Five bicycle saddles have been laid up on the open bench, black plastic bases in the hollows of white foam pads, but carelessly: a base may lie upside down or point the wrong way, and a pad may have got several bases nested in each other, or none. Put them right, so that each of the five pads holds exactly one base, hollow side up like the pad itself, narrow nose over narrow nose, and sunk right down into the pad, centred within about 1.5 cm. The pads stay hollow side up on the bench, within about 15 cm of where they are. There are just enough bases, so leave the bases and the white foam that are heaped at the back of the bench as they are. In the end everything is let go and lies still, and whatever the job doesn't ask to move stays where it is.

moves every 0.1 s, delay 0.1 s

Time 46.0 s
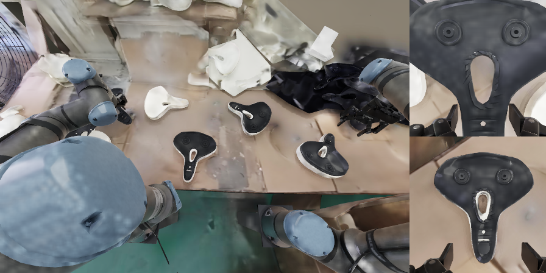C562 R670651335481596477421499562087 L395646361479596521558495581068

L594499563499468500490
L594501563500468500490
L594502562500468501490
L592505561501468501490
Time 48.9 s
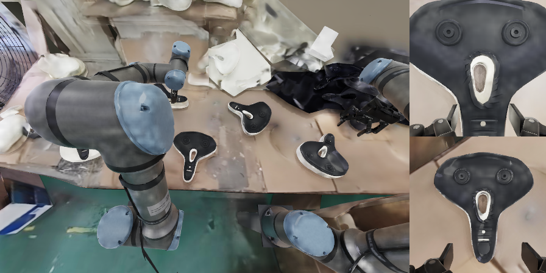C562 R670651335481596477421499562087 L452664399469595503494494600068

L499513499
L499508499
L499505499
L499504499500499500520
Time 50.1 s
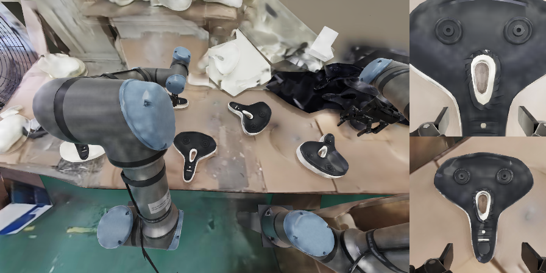C562 R670651335481596477421499562087 L451669398469595503493495600087

hold
L502494500
L504488500
L501477495500502499500
L498467490501504499500
L484461479501509499500
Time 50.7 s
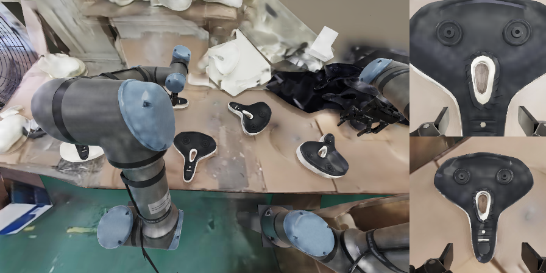C562 R670651335481596477421499562087 L451667398469595502494495600087

L470459468500514498500
L450465455500520498500
L434472446500524498500
L423480439500528498500
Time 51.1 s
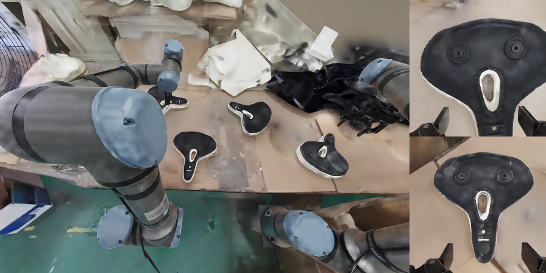C562 R670651335481596477421499562087 L445658392471595506504495600087

L416486434500530499500
L412489432500531500500
L410491430501531500500
L410492430501532501500
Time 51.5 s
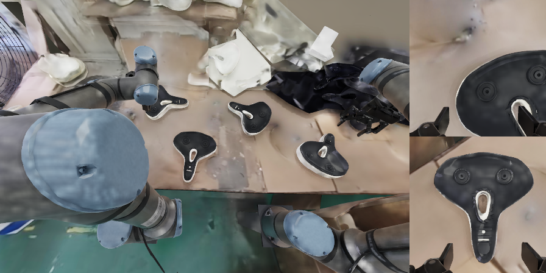C562 R670651335481596477421499562087 L425653377474596512528495596087

L410492430501532501500
L410492430502532502500
L410492430502532502500
L410491430502532503500
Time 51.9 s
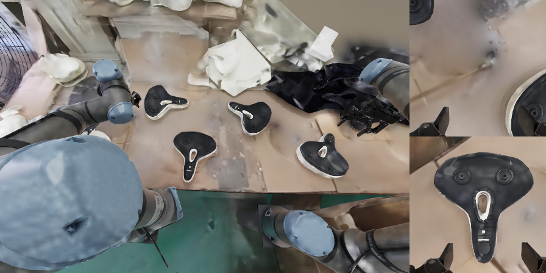C562 R670651335481596477421499562087 L403651361478596519552495585087

L410491430503532504500
L410491430503532504500
L410490430503531505500
L412490431504531505500
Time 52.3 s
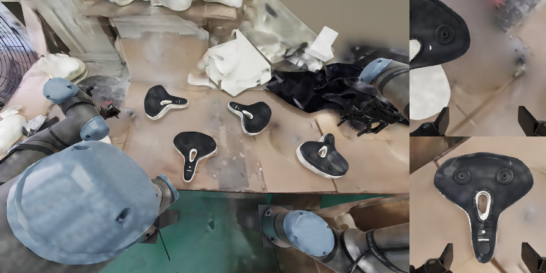C562 R670651335481596477421499562087 L380649344482595526573495568087

L413490432504530506500
L421491439504527506500
L429492444504524505500
L444493456503519505500
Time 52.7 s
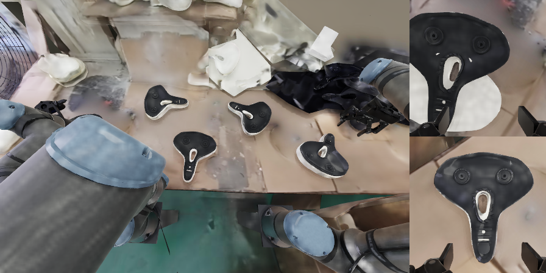C562 R670651335481596477421499562087 L359647329486593533588496548087

L456493466502515504500
L472496478501510503500
L483498487501506501500
L491499493501503501500
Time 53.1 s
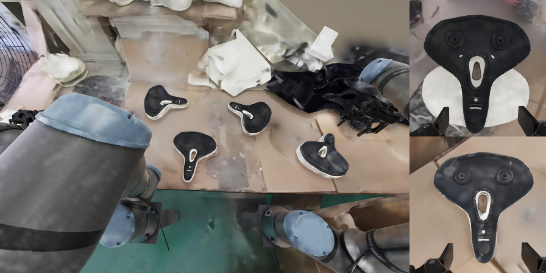C562 R670651335481596477421499562087 L348645320488592536594499535087

L496500497
L498500499
hold
hold
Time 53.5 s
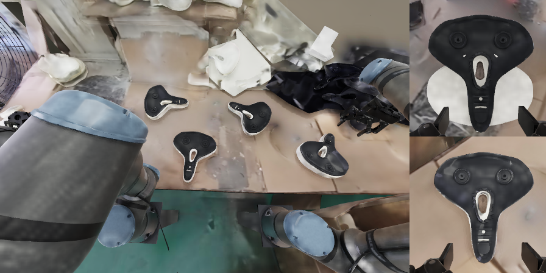C562 R670651335481596477421499562087 L346645319488592537594499534087

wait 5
L500509503
L498518507
L496536514
L495550520
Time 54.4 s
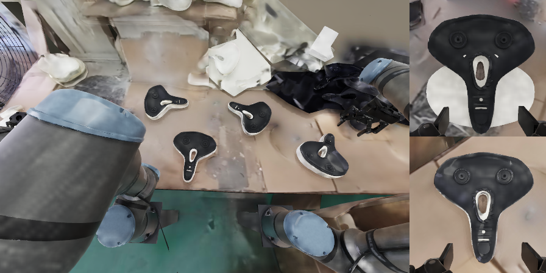C562 R670651335481596477421499562087 L346647319488592537594499534087

L494554521
L494554521
L496543517
L497534513
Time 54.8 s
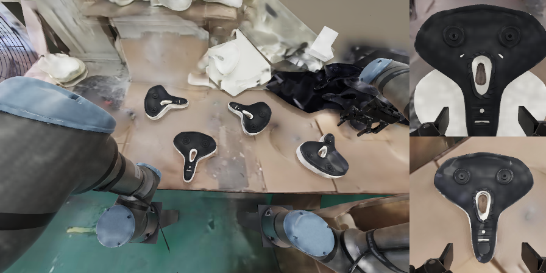C562 R670651335481596477421499562087 L344659324488592537594499534087

L498522509
L499513506
L499507503
L500503502
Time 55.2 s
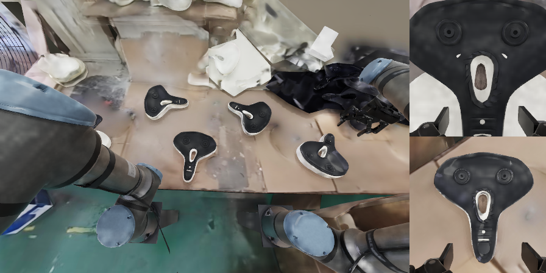C562 R670651335481596477421499562087 L344665327488592537594499534087

L500502501500501500460
L500501501500501500460
L500501500500500500460
hold
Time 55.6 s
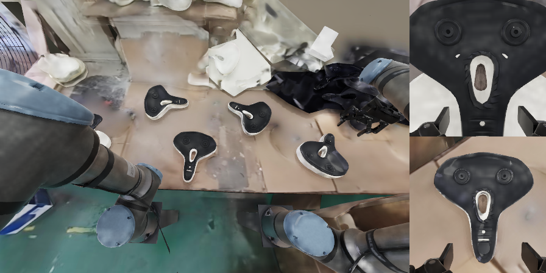C562 R670651335481596477421499562087 L344666327488592537594499534079

L500500500500500500460
L500500500500500500460
L500500500500500500460
L500493500500500500460
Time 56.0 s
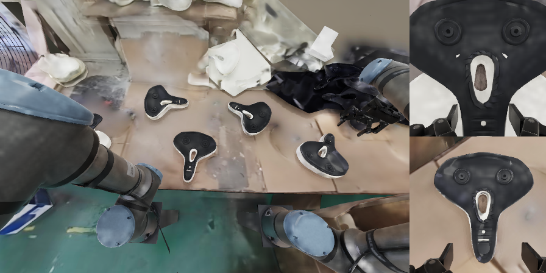C562 R670651335481596477421499562087 L344666327488592537594499533068

L500487500
L500474501499503500490
L499461502498505502490
L498453504496514504490
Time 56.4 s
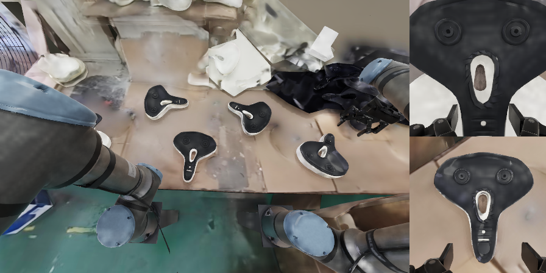C562 R670651335481596477421499562087 L344664327488592537594499533068

L497447506493521507490
L496452508490532509490
L496458511487541512490
L495467512485548512490
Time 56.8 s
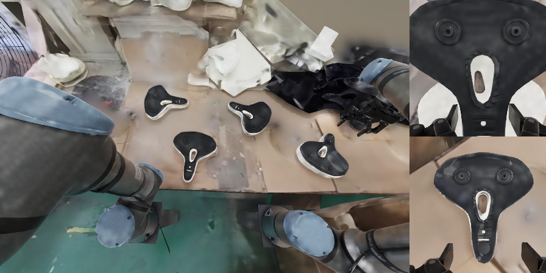C562 R670651335481596477421499562087 L343653328490593534598504517068

L495474514484552513490
L494481514484555512490
L494486515484556510490
L494490515484557509490
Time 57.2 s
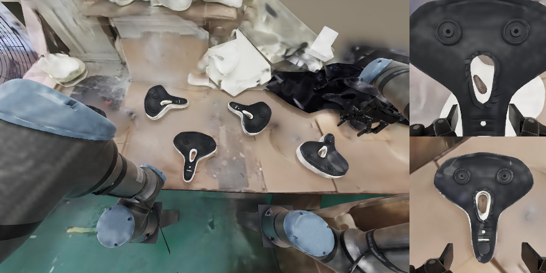C562 R670651335481596477421499562087 L342646331492596526596514475068

L494493515484558508490
L494495515485558506490
L494497515485558505490
L494498515486559503490
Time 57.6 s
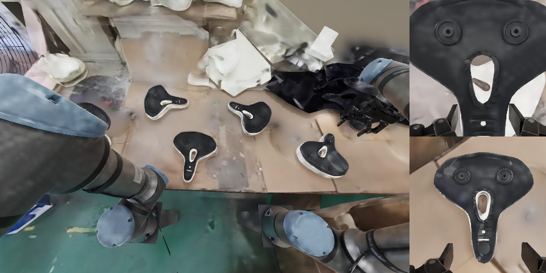C562 R670651335481596477421499562087 L341644335496599516572514432068

L495498515486559502490
L495499515487559500490
L495499515487559499490
L494499515488559497490
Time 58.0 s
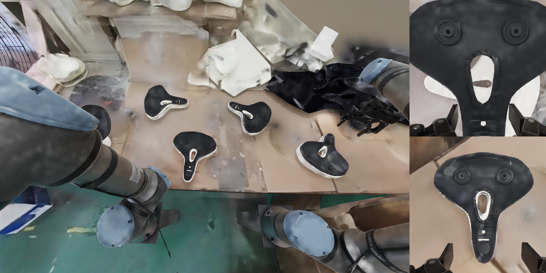C562 R670651335481596477421499562087 L340644338499600505531505405068

L494500514489559496490
L494501514489559494490
L494502514490559493490
L494504515490559491490
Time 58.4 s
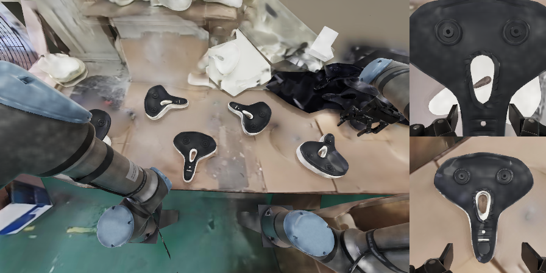C562 R670651335481596477421499562087 L339644342502600495482496402068

L494505515491559490490
L494508515491559488490
L494511515491558487490
L495513514492554487490
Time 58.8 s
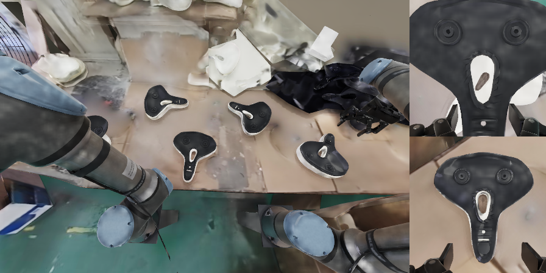C562 R670651335481596477421499562087 L337646345505599485437492423068

L495515513493550487490
L496513510495540489490
L497511508496531490490
L498507505498520493490
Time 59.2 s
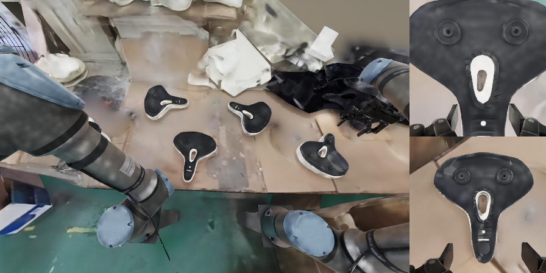C562 R670651335481596477421499562087 L336649348508597477411496455068

L498504503498512496490
L499502502499506498490
L499500501500503499490
hold
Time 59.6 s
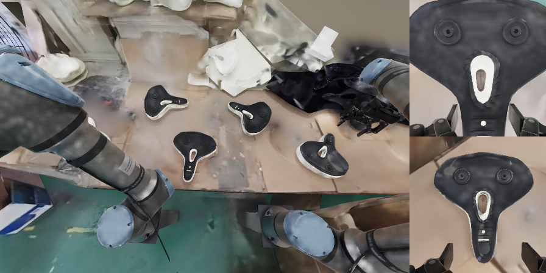C562 R670651335481596477421499562087 L336651349509596474405500467068

hold
hold
hold
hold
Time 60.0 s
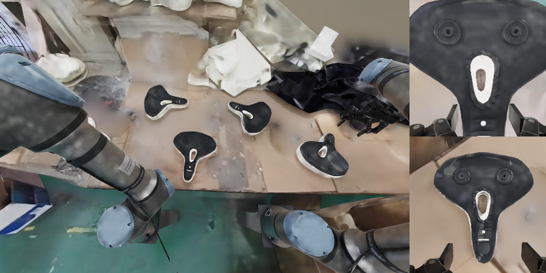C562 R670651335481596477421499562087 L336651350509596474405500469068

L499509499
L499518499
L499536499501500501490
L500552499502500501490
L500555499
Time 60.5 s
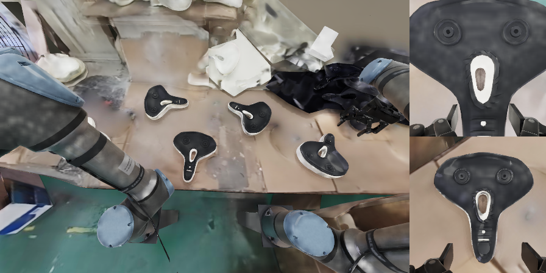C562 R670651335481596477421499562087 L336654350509596475405500468068

L501554499
L501544499
L501534499
L501523499
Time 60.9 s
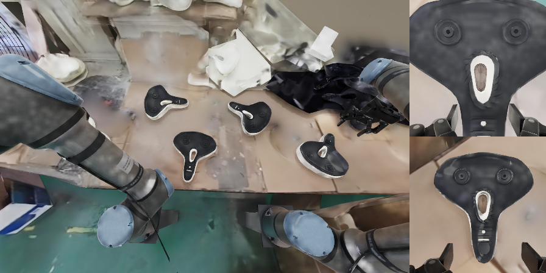C562 R670651335481596477421499562087 L336666350508597476405500469068

L501514499
L501508499
L501506499
L501504499500500500520
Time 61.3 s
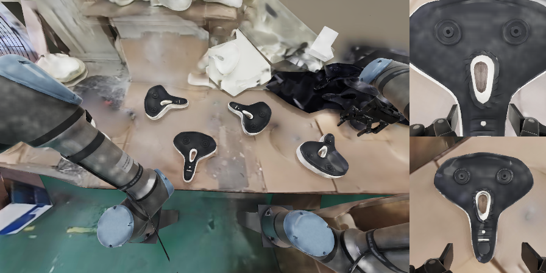C562 R670651335481596477421499562087 L335670350508597476405500469068

L501503499500500500520
L501502499500500500520
L501501499500500500520
L501501499500500500514
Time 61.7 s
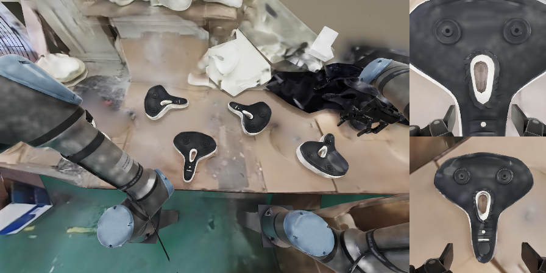C562 R670651335481596477421499562087 L336671349508597476405500469088

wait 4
L499494501
L499488502
L498477505
L497466508
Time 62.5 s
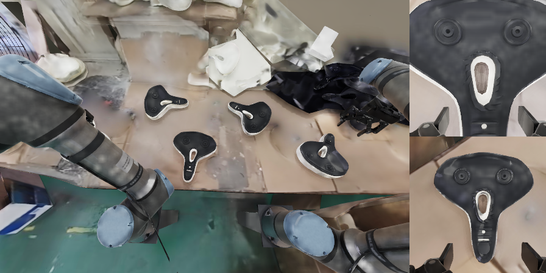C562 R670651335481596477421499562087 L336671349508597476405500469087

L496451512
L496440515
L496438516
L496439516
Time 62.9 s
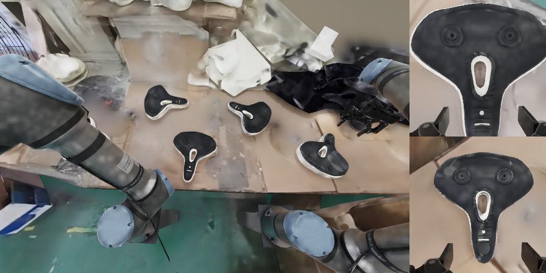C562 R670651335481596477421499562087 L335660352508597476405500468087

L497449513
L497459511
L498472508
L499483505
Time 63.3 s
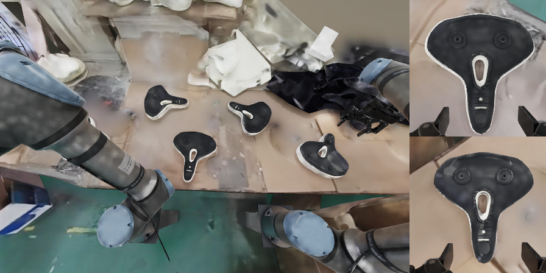C562 R670651335481596477421499562087 L334648355508597476405500468087

L500490503
L500495502
L501497502
L501498502
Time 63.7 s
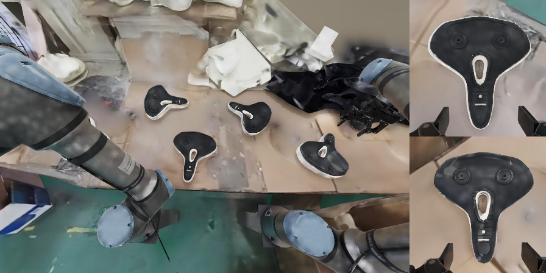C562 R670651335481596477421499562087 L333645355508597476405500468087

L501499501
hold
hold
hold
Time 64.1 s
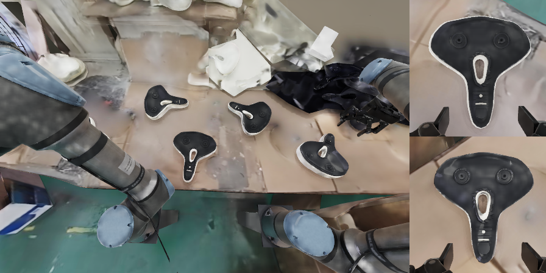C562 R670651335481596477421499562087 L334645356507597477405500469087

hold
hold
hold
hold
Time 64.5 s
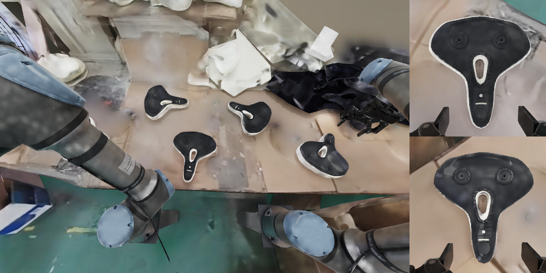C562 R670651335481596477421499562087 L334644356507597477405500469087

hold
hold
hold
hold
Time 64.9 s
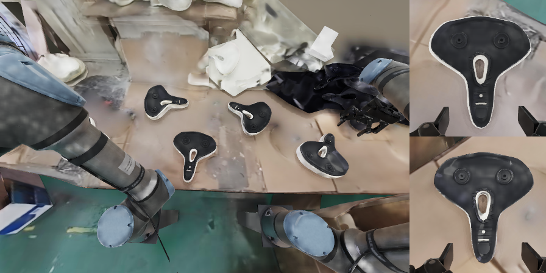C562 R670651335481596477421499562087 L334645356507597477405500469087

hold
hold
hold
hold
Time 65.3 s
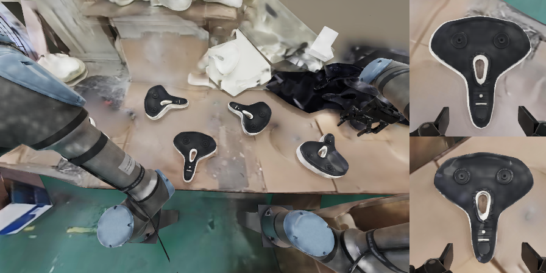C562 R670651335481596477421499562087 L334645356507597477405500469087

done
